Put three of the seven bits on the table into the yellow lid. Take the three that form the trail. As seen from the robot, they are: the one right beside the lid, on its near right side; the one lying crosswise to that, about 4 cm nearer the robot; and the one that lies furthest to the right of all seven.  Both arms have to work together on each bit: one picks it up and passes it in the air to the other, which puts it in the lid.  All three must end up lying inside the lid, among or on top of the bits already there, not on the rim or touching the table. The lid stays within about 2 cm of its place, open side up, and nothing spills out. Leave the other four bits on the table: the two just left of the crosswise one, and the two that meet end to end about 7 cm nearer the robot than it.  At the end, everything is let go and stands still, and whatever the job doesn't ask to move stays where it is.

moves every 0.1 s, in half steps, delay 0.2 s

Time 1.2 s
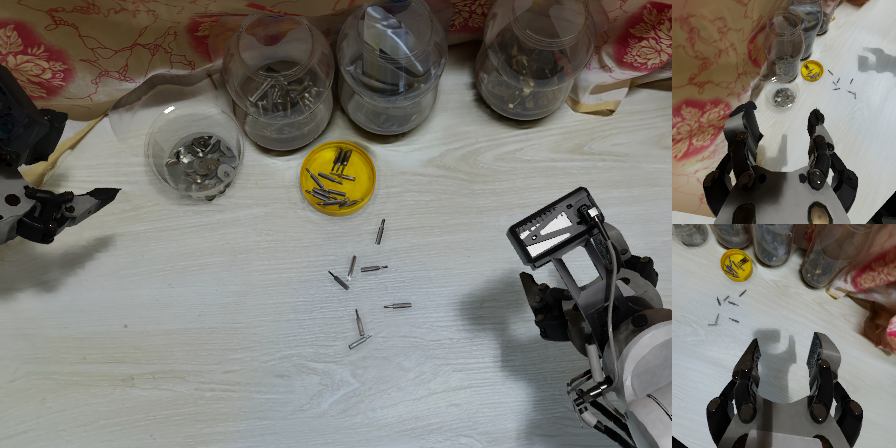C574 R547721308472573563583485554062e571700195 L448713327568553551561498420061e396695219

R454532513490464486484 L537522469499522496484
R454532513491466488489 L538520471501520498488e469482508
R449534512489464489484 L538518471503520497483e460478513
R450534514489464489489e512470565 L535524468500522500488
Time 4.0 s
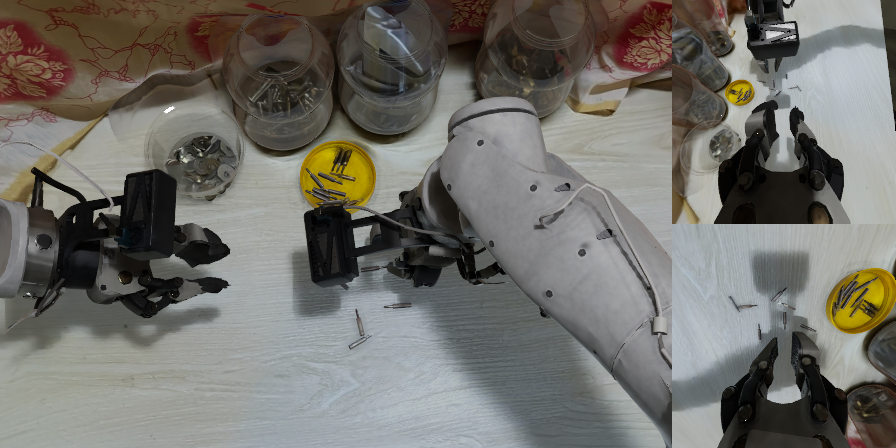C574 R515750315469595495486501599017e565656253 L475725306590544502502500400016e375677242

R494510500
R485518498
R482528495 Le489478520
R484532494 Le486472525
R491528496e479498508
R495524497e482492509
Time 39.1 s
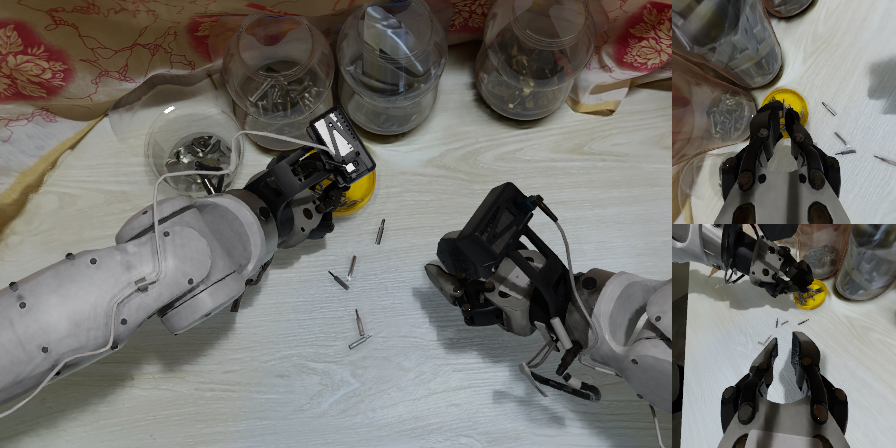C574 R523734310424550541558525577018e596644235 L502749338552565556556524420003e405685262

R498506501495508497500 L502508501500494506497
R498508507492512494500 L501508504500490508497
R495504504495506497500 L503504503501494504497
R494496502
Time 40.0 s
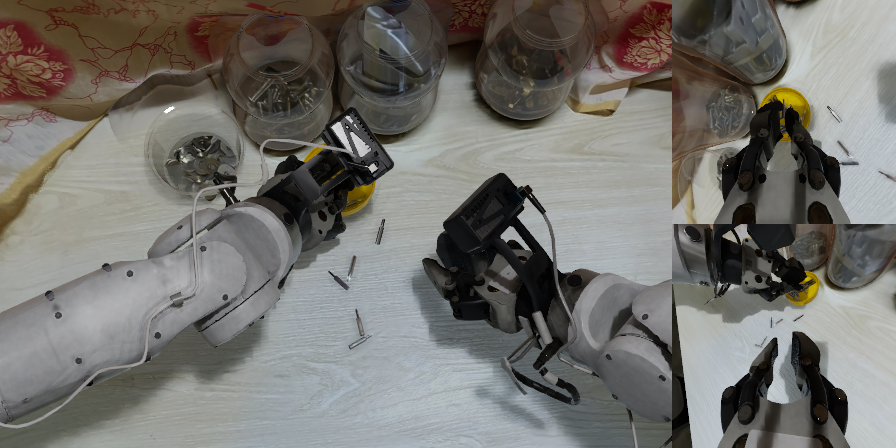C574 R522735311430555545566526571018e596643236 L502751338544567560560528425003e409687262

R494498502490518492500 L500500500500500500509
R495500504485522492500
R489496505485524490500 L500490500499506498500
R485498506484526488500 L499480498498512494500
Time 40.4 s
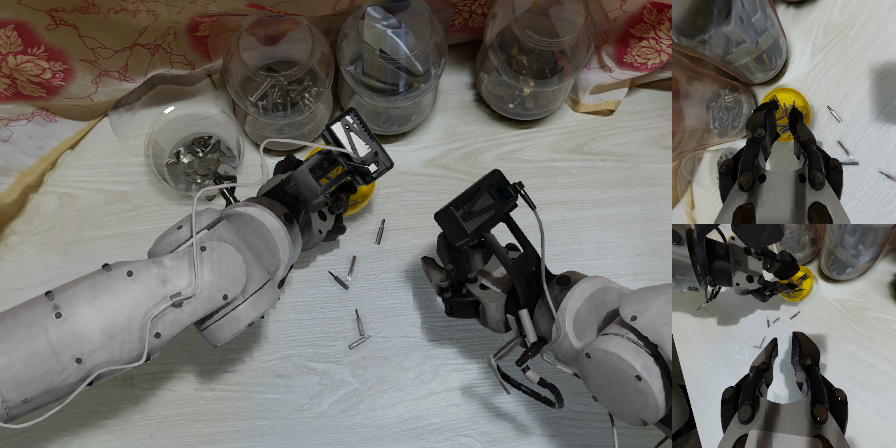C574 R523736312441564550578527557018e595641237 L502751338545567559559527424014e407686262

R476498504485524490500 L491460496495522491500
R479500506485524490500 L486446494493530489500
R477504506485524490500e479510520 L475440492494532487500
R474506509485524490500e473516524 L471444485494532485500
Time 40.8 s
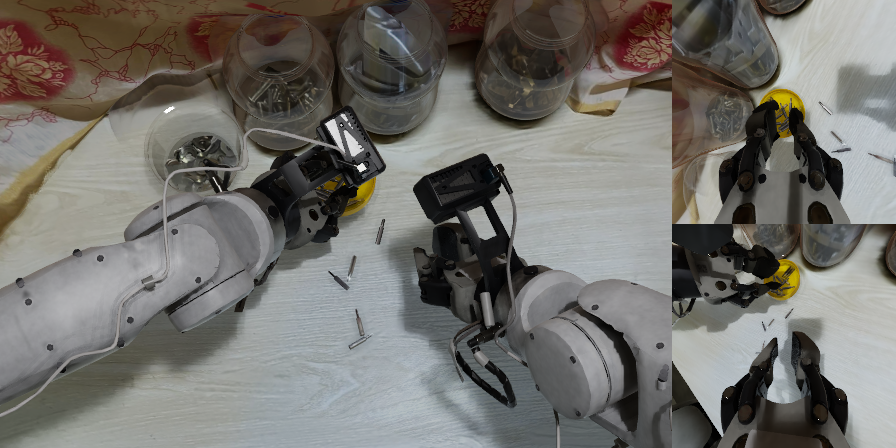C574 R521737314456573552588525539018e592640239 L502745336557566548548521415014e402683263

R471512508483524490500 L461454478494530487500
R472516510485524490500 L458458476494530487500
R474520511485526490500 L455466471492532488500
R473526507485526490500 L453468471495532489500
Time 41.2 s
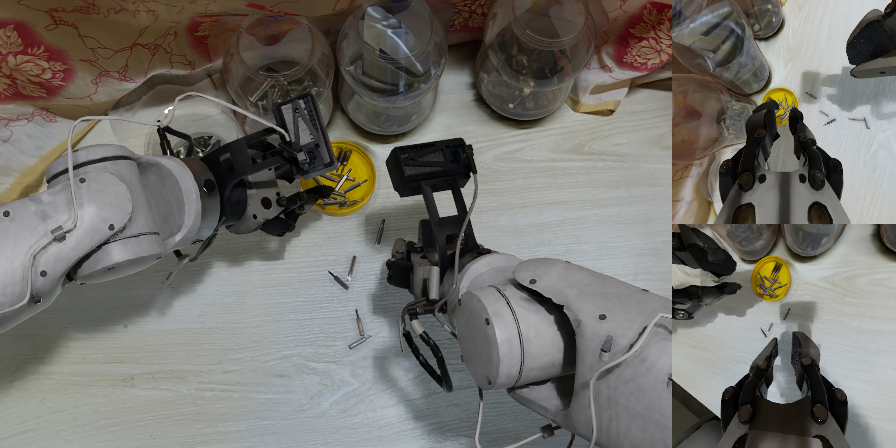C574 R516739316475583549597519516018e584643246 L495734330576560526524511404014e389675264

R475530507484524488500 L449474472495530489500
R477530506485524490500 L451478474493528489500
R485518504490514494500 L468490488496516495500
R490516503491512496500 L473492491496514495500
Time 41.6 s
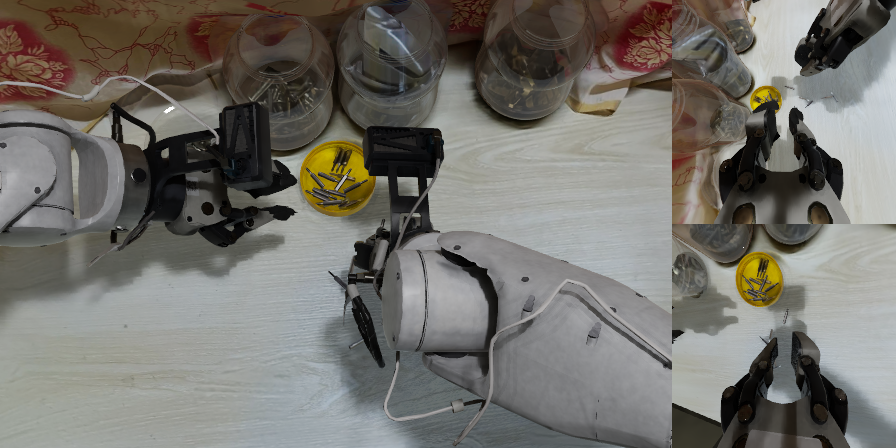C574 R513744318490589544599512498018e576646251 L487729323584554506504505400014e384670264

R496518501490516492500 L474490482496520493500
R490516501490514494500 L470494489496516495500
R489512499493510498500 L479496493497510497500
R496510501495510495500 L483498492497512497500e498478517
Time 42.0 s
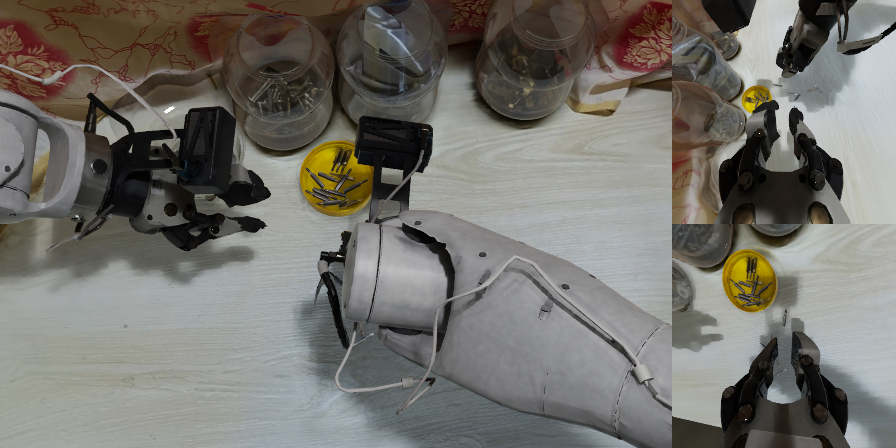C574 R512747318498592538599508487018e568649254 L482727320586550493491503400014e382667265

R496510499493512496500e467488515 L485498492496514495500e502474524
R494508500493510496500e465482516 L482500496498512499500
R502504506496508493500 L486498495497512497500
R503504503496508495500 L490498494499510496500
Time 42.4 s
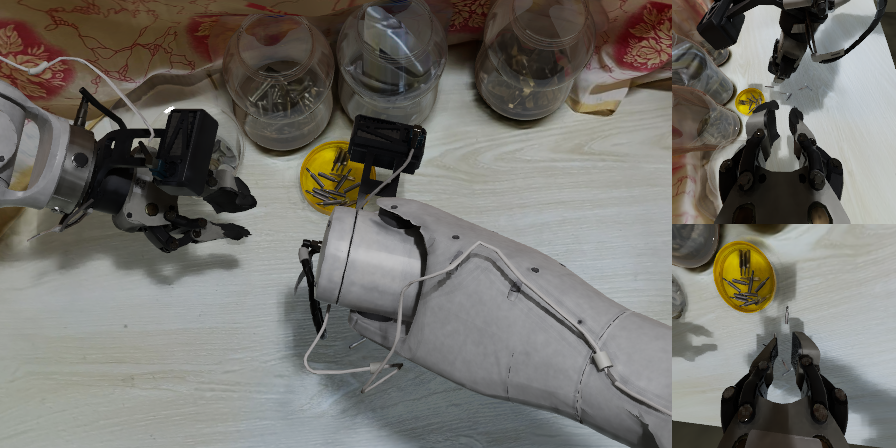C574 R510748318502594534598505480018e563649256 L479726318587547485482501402014e383665268

R498508499495508497500 L493500496499510496500
R495508497495508497500e470488510 L492498494497512497500e512470530
R496506499e477484508 L493500498498506501500
R504500505 L496502501
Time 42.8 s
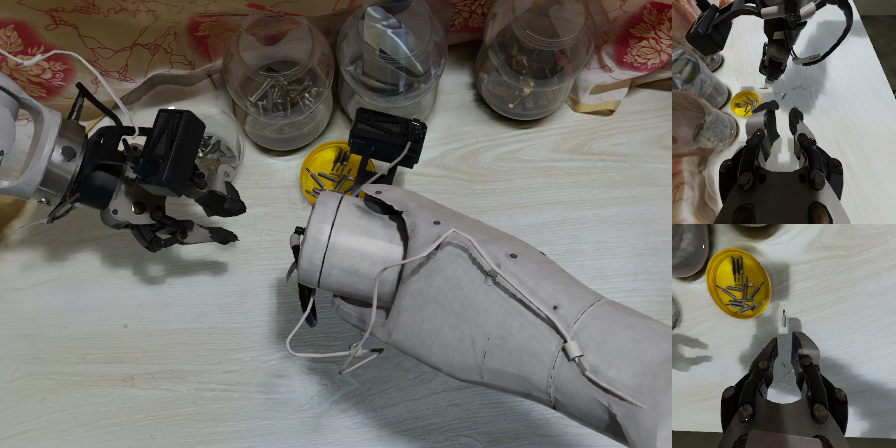C574 R510750318507595530596502474018e559648257 L477725316587543477474500403014e384662271

R505500503
hold
hold
R504510507
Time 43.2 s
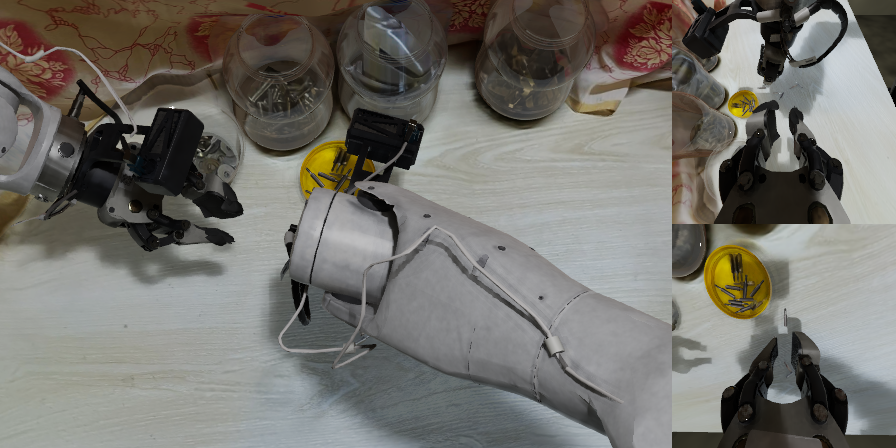C574 R511750319508595531596501474018e556647258 L477726316587544476474500404014e385660272

R506520515500496500500
R508528514
R507532511499496498500 Le504480514
R504528505e474502505 Le505474517
R502524499e478498504
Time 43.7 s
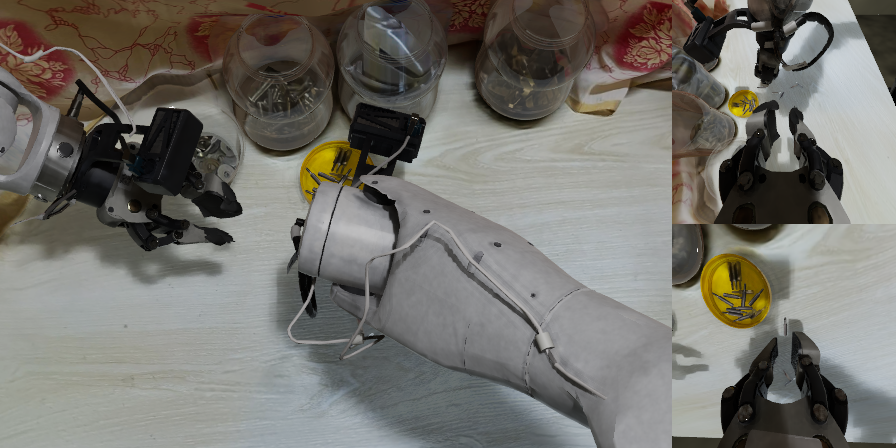C574 R512754322507595531597501476018e554648258 L477725316587543477474500403014e385659273

R505516503
R502512501
R499510498 Le505488509
R499506496 Le505488509
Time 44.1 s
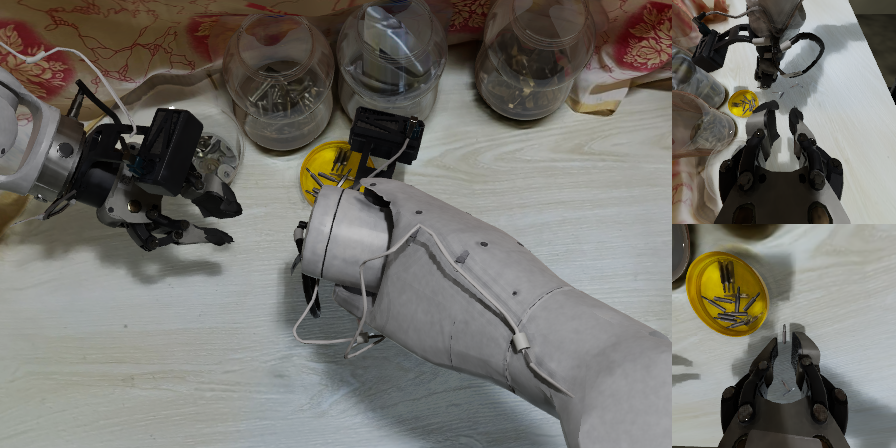C574 R512757322507595531597500477018e551649258 L477726316587544476474500404014e385656275

R499504496498498501482
R501504496498498501482
R501504498500500500493
R501504498
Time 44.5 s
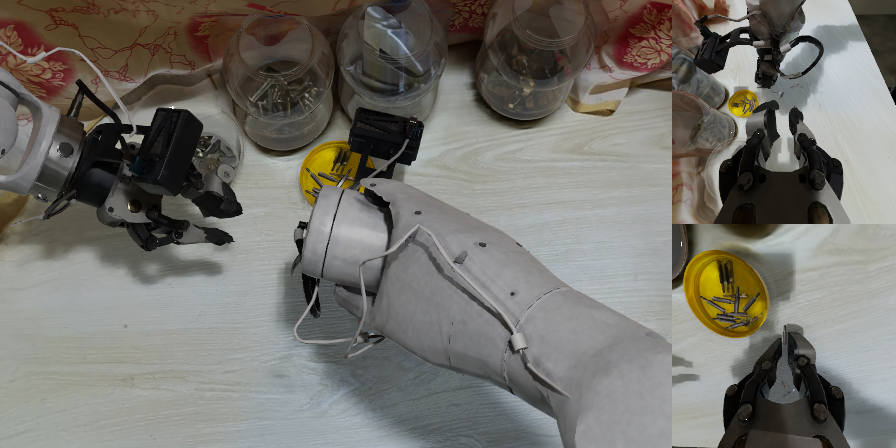C574 R512758322506595531597501477003e551649258 L477726316587544476474500404014e385655275

R501504496
R501504496
R501504496
R501504498
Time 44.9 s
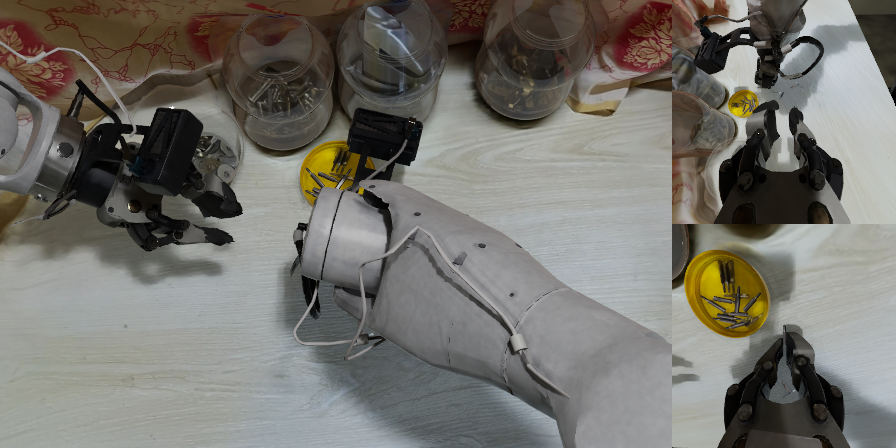C574 R512758322507595531597501477003e551649258 L477726316587544476474500404014e385655275

R501502498 L502500499
R501500496
R499492496500498500497 L504502499
R501488498502496501497e507476504 L506502498e508486512
R502480501510488506497e523468502 L508502498e510482514
R506476500514480506497 L509502495
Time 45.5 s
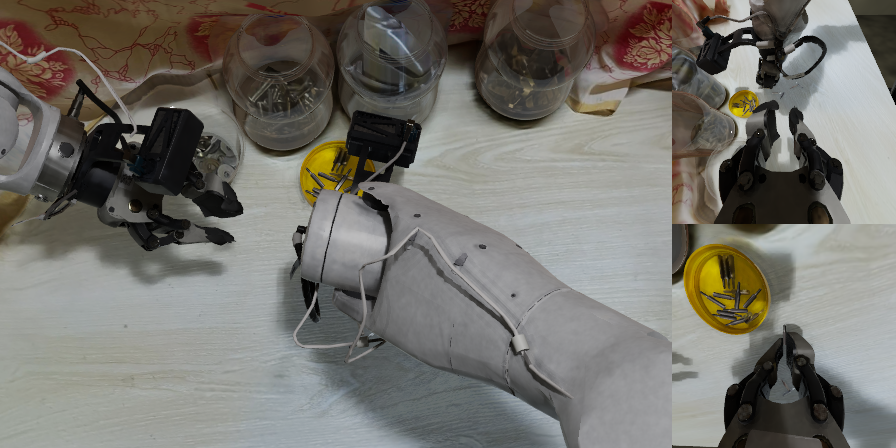C574 R511756322505595532598502479003e553647258 L477725317587544477475500403014e385655276

R505476496517474508497 L513500494
R505476496517472510497 L515502494
R506478492518472512497 L517502493
R509478494520472511497 L519502493e514490513
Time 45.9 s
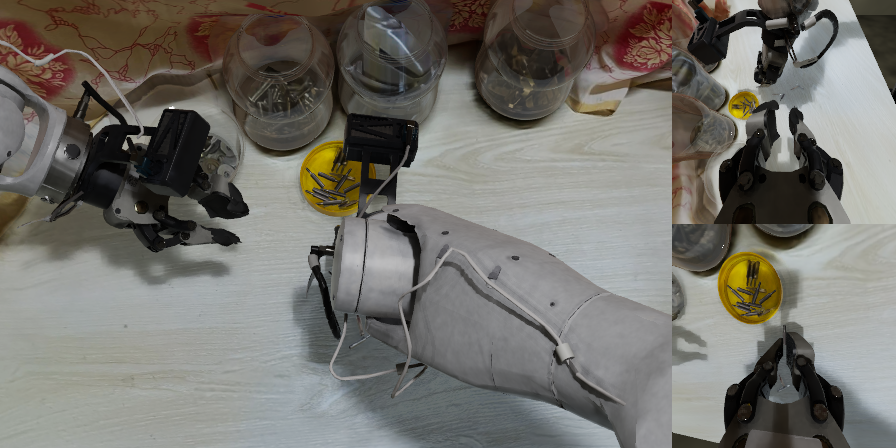C574 R510751322492590543599510498003e560641258 L479726316587544477474500403014e387652278

R508478490519472509497 L521502492e514488515
R508478490519472509497 L521504492
R507478488520472511497e548494479 L523502492
R509480487518474512497e548498479 L525502491
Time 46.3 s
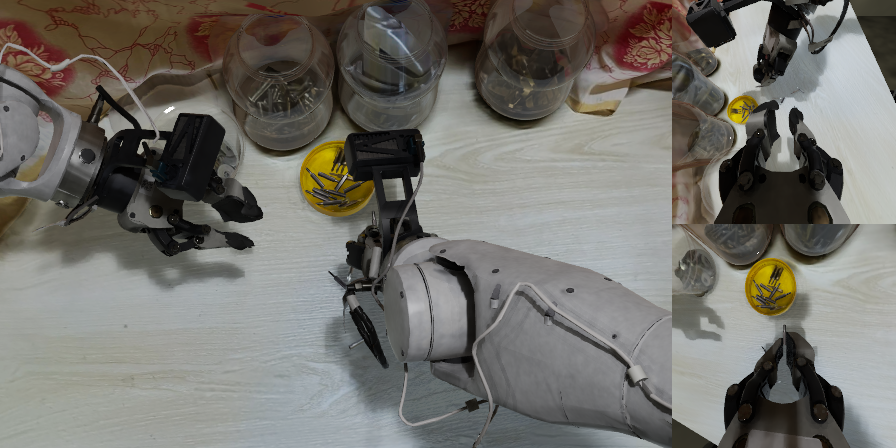C574 R510746321473581552596517522003e570637255 L483726315587544477474500403014e388652279

R506482486518474512497 L526502491
R506482486519472509497 L528502490
R508484485519472509497 L530502490e520494513
R508484485519474509497 L532502489e521492515
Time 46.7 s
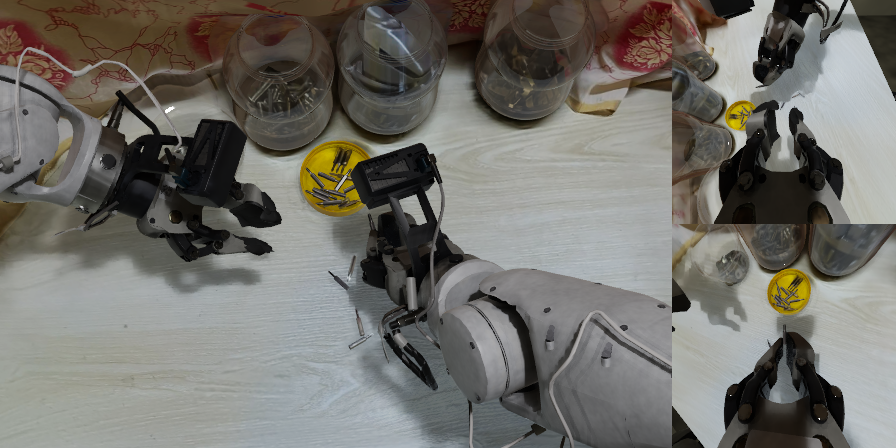C574 R510741318455570556587521544003e577636251 L487726314587544477474500403014e390652280

R510486483517474510497 L534504487
R507486481518472512497e528512480 L534504489
R510488485520474511497e528518480 L536504486
R510490483520474511497 L536504486
